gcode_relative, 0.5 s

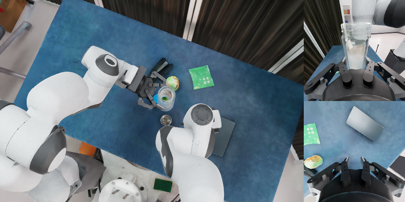R 429 -105 91, -1 -1 -100, -77 -64 1, 40. L 454 34 214, 9 -93 -35, -100 -9 -2, 59. Camera 218 -64 1473, 16 11 -98, 53 -85 -1

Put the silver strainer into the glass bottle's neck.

T1 G91 G1 X-10.9 Y56.6 Z-2.5 A0.2 B0.0 C-8.9 S39.6
T2 G91 G1 X9.9 Y51.3 Z-25.5 A0.0 B0.0 C0.0 S19.5
